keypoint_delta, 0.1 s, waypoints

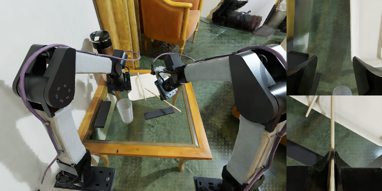R 73 507 462, -41 81 42, 75 4 66, 6. L -149 505 511, -9 86 50, 99 3 14, 67. Camera 567, -4 73 69, 100 5 0

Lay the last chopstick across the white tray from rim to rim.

R477485583528491542524489526 L440491473525475524515481544
